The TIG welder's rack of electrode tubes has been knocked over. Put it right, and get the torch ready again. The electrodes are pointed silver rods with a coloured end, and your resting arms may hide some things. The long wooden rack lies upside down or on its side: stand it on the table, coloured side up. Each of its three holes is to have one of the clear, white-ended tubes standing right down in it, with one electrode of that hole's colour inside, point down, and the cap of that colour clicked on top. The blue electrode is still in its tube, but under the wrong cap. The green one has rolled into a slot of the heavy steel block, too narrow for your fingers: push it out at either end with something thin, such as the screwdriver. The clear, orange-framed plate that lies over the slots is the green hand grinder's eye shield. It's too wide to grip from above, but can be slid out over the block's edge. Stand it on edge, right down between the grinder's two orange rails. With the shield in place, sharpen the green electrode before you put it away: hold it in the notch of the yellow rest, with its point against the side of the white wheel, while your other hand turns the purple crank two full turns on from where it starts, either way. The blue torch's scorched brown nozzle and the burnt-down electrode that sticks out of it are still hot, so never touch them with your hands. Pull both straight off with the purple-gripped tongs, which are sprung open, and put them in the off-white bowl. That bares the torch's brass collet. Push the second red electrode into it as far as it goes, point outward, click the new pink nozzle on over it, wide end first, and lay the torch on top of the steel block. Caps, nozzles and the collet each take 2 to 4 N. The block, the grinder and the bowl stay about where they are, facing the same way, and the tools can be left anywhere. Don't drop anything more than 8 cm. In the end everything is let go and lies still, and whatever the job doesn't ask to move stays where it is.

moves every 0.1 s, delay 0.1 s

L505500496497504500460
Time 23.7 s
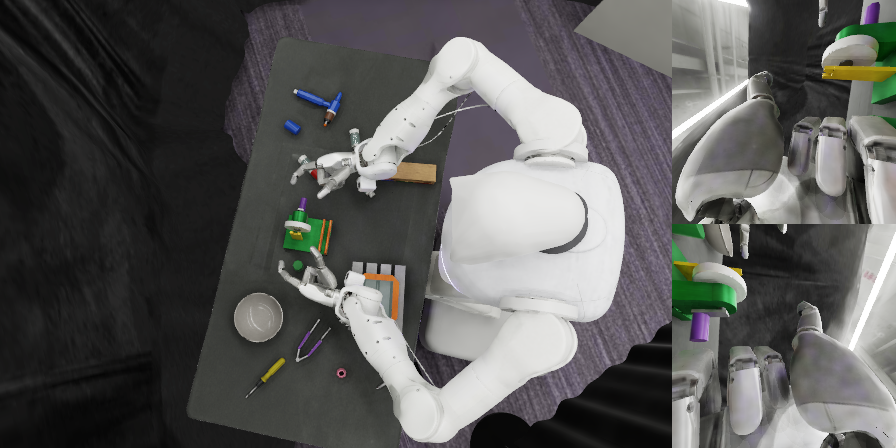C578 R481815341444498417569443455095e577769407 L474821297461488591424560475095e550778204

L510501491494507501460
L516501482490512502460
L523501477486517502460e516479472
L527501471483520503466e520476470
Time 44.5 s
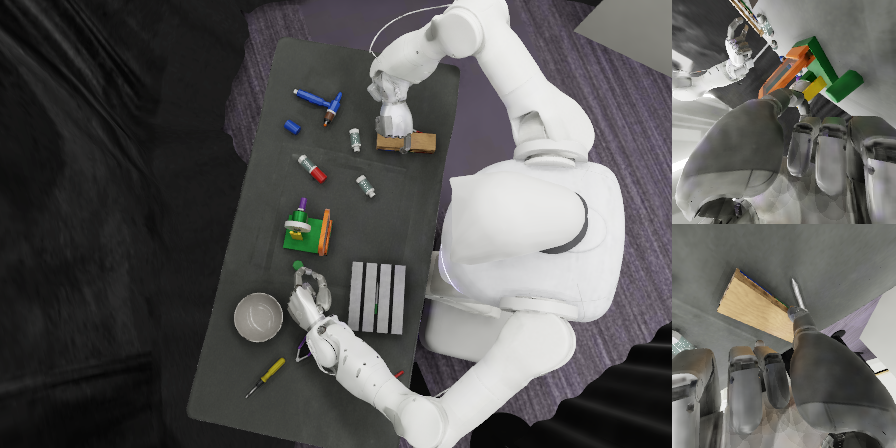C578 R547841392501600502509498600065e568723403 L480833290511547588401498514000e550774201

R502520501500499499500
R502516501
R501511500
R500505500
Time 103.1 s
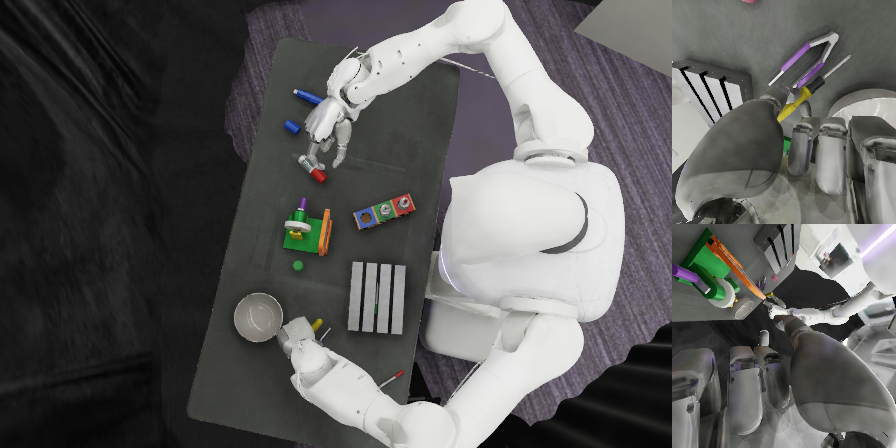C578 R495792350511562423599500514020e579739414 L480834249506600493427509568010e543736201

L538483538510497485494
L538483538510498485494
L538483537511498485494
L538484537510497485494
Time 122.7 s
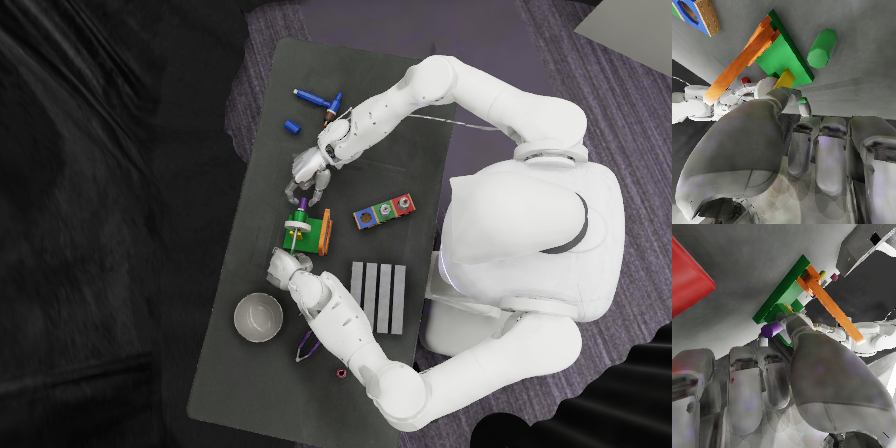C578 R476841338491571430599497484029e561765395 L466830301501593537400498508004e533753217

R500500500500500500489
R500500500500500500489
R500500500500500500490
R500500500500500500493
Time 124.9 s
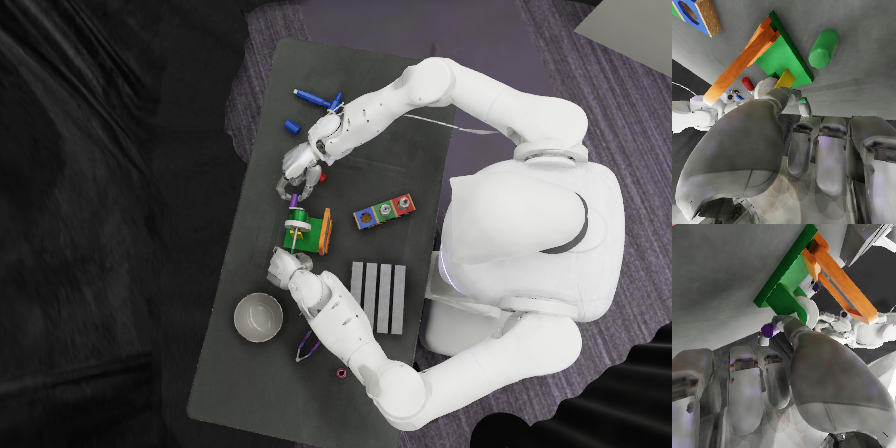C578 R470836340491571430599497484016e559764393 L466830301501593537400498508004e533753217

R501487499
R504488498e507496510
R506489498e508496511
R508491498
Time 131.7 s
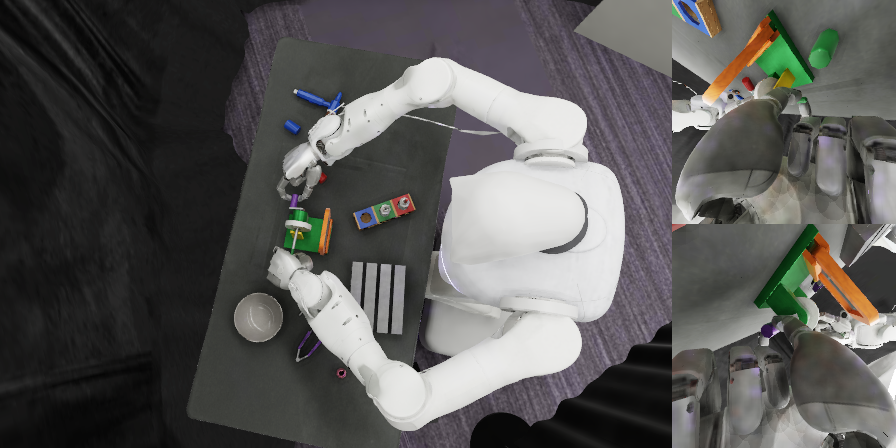C578 R470836340491571430599497484016e560765393 L466830301501593537400498509004e533753217

R499495499e504502504
R500497499e503503502
hold
hold
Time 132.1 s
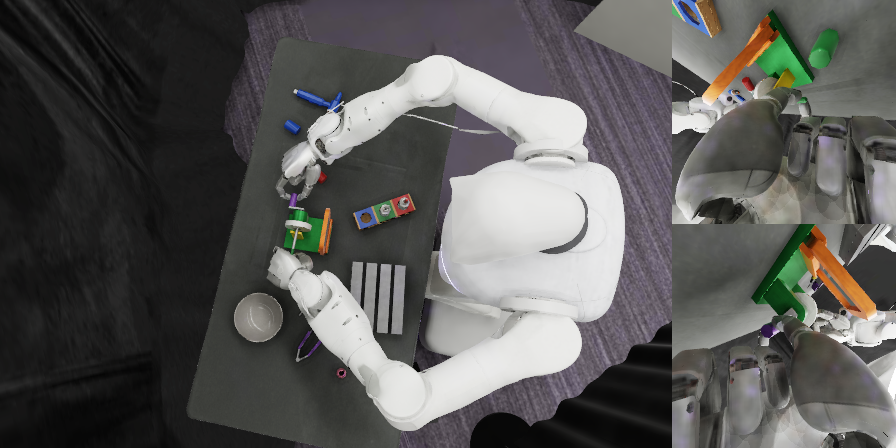C578 R469834340491571430599497484016e561765394 L466830301501593537400498509004e533753217

hold
hold
R500500499500500500519
R500500499500500500519
R500500500500500500509
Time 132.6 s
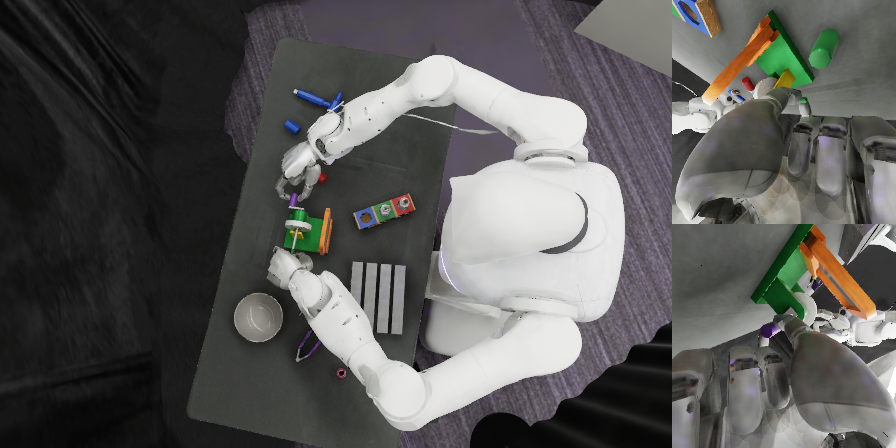C578 R470834340491571430599497484024e561765394 L466830301501593537400498509004e533753217

hold
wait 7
R499492500 L499495497
R499484500 L499489493
R503476501 L499480492
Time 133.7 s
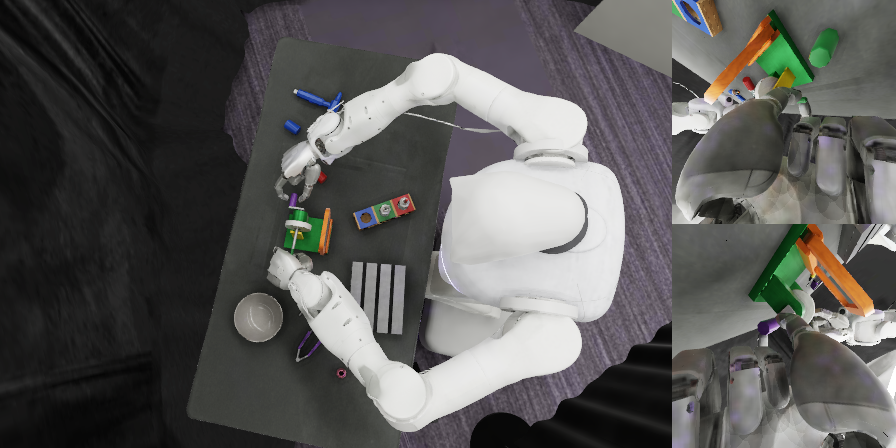C578 R469832340491571430599497484029e561763396 L466829300501593537400498509004e533752216

R506471501 L498474492
R519479504498500500500 L502470497504496496500
R531489506496500501500 L507469503509493491500
R543496509495501501500 L512468508513489486500
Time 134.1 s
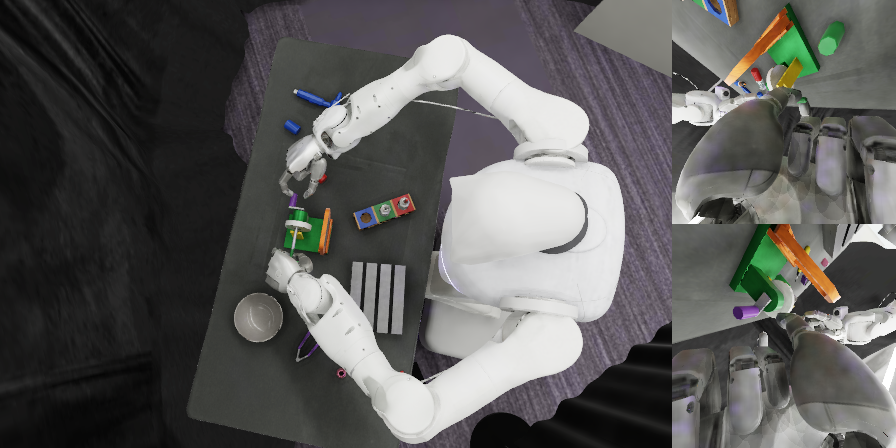C578 R476822340491569428599497484029e567758403 L468818299505591542400503505004e535748211

R552499510494500501500 L516467512516486483500
R555500511494500501500 L517472513517486482500
R555499510494501501500 L516478513517485481500
R555500510494501501500 L516486512515484480500e504497494
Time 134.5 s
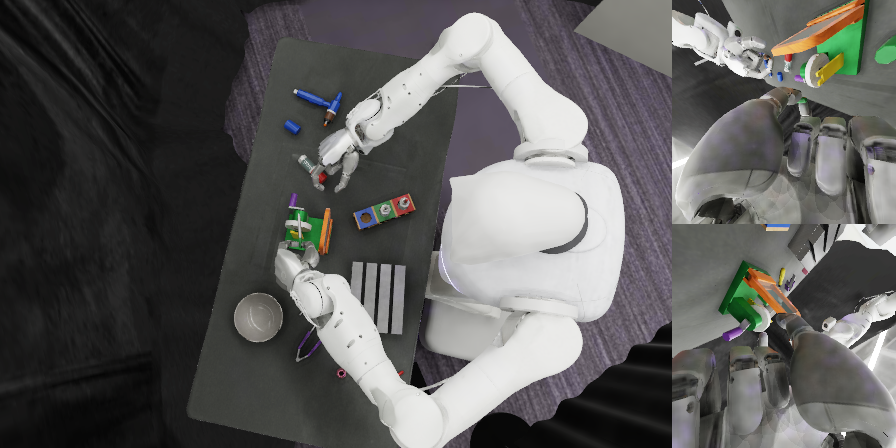C578 R495821343490563423599497484029e580755414 L474806304515577562404526491004e538748207

R554500510494500501500 L517491511514484479500e503496496
R548500509494500501500 L516494511513484479500
R543500508495500501500 L516499510513483479500
R535500506496500501500 L516501510511483478500
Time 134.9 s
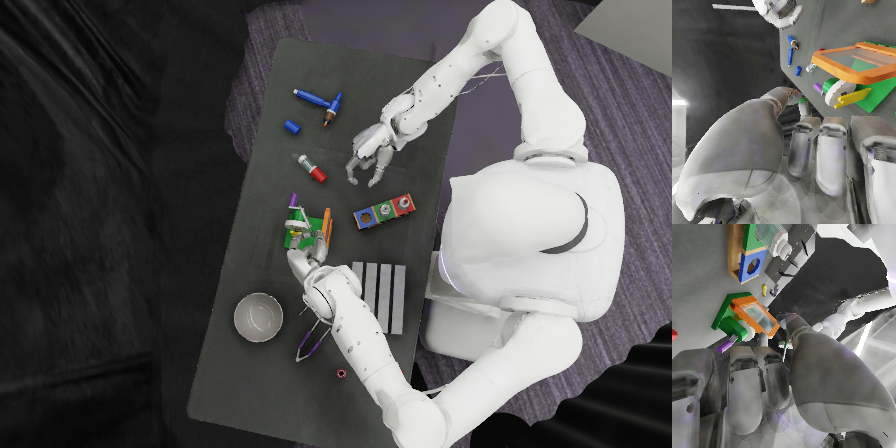C578 R521821348488554417599497484029e598752420 L483802310518552583425562478004e540749204

R528500505497500501500 L516501509509484477500e500497500
R520500504 L518500509508484477500e499493501
R513500503499500500500 L517499510507484477500
R506499501 L517500509506485475500
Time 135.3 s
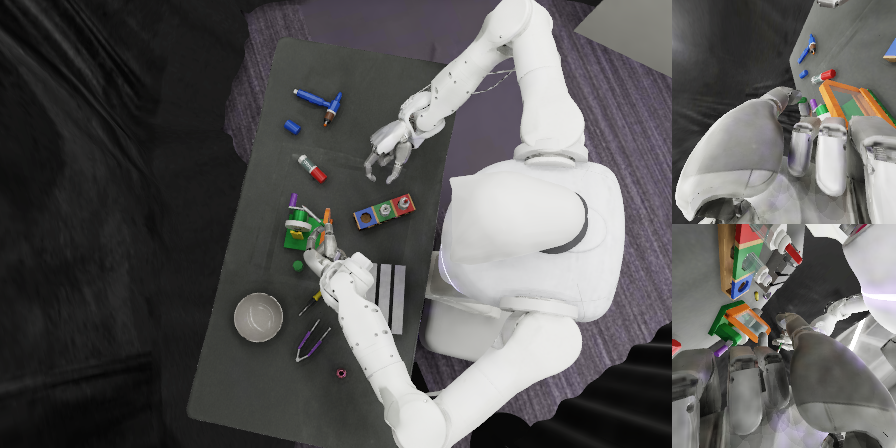C578 R531820350488551415599498485029e605750422 L491802314510534594458587473004e540750204

L518501509505485474500
L518501509505485475500e498498503
L519501509505485475500e498496503
L518499508504485475500
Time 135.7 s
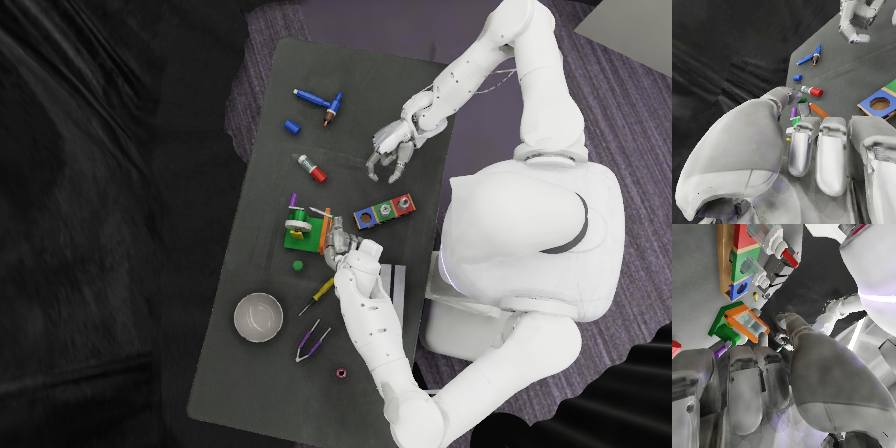C578 R532820350488550414599497485029e606750422 L500803319499523597502597477004e540752205

L519500509504486474500
L515500507502490480500
L511501505501494486500e497495503
L510500504501494487500e496491503
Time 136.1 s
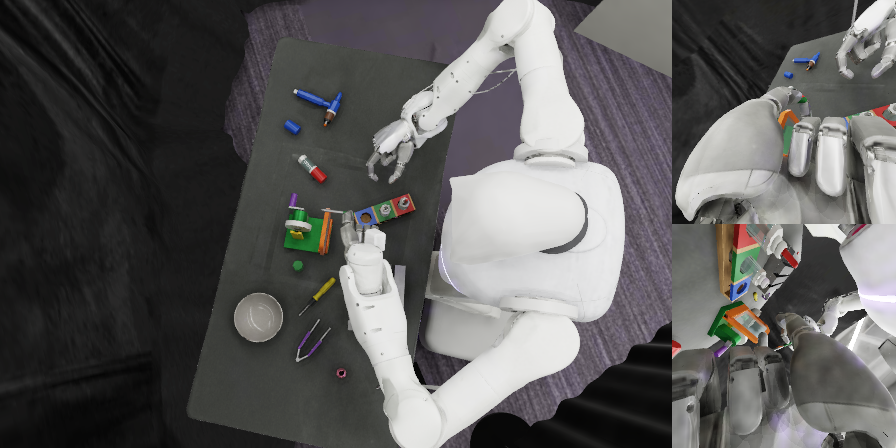C578 R532820350488550414599497485029e606750422 L508803322489521597539591485004e540756206

L509499504501494487500
L510500504501494486500
L510500504500494486500
L510501504500495486500e496490505
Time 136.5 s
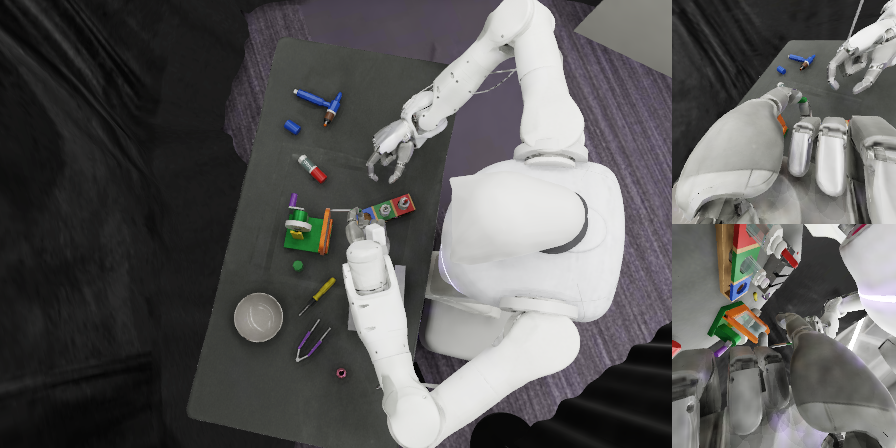C578 R532820350488550414599497485029e606750422 L513803324484522596558581491004e539755207

L511501505501495486500e495485505
L514499507500493481500
Re504504500 L520502508500492474500
Re504504500 L522505508500492472500
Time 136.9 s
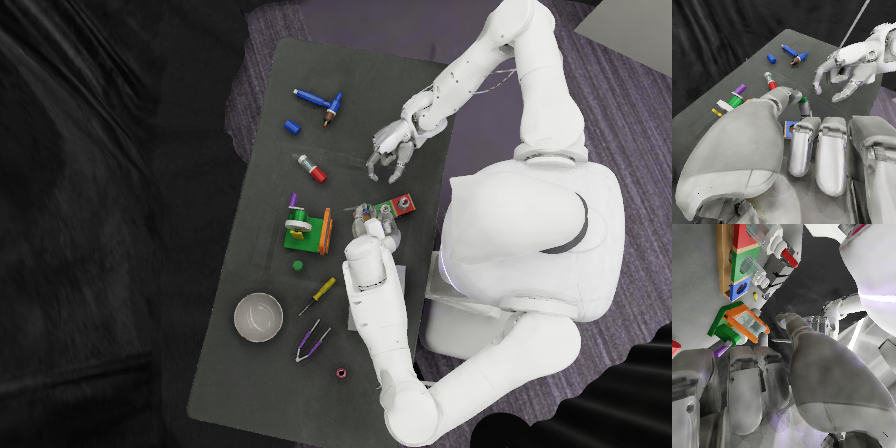C578 R532820350488550414599497485029e606750422 L519802326482526595576565497004e537754209

R501502500 L522507509500493471500e493491510
L521509509500494472500e492488512
L519509509500494474500
L517511508500495477500
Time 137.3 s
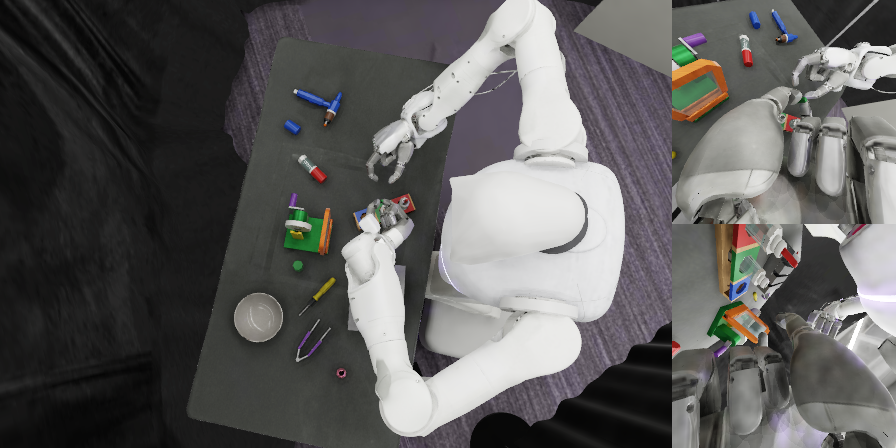C578 R532820350488550414599498485029e607751422 L530805331485534593598521508004e535753213

L515512506500496480500
L511515504500498485500e495499511
L507519503500499490500e495497512
L503515502500499496500
